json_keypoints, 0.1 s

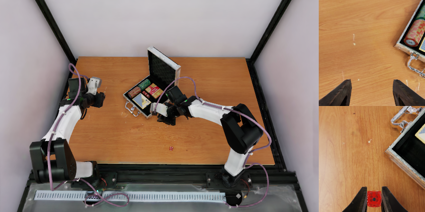R 282 9 73, 10 59 -80, 99 -6 8, 14. L 367 306 153, 68 -15 -72, -23 -97 -2, 46. Camera -178 1 952, 52 1 -85, 0 -100 -1
{"right": {"points": [270.0, -62.4, 169.2, 265.1, 9.8, 72.0, 299.1, 7.7, 74.8]}, "left": {"points": [285.5, 323.4, 239.6, 359.3, 273.9, 152.4, 374.3, 338.1, 153.6]}}

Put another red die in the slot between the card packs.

{"right": {"points": [287.7, -41.1, 174.2, 310.6, 27.4, 77.8, 329.7, 22.4, 80.8]}, "left": {"points": [285.6, 323.3, 239.5, 359.3, 273.7, 152.4, 374.4, 337.8, 153.7]}}
